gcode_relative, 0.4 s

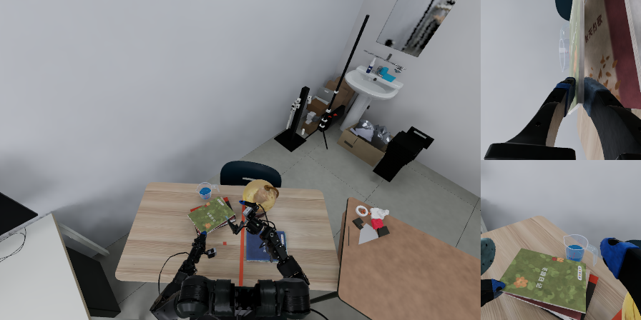R 352 42 334, 63 78 -5, 78 -63 2, 93. L 312 198 120, 95 -25 -21, -20 5 -98, 4. Camera -71 34 1253, 62 -2 -79, 1 -100 3

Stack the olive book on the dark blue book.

T2 G91 G1 X-0.1 Y-0.6 Z0.2 A0.0 B0.0 C0.0 S0.0
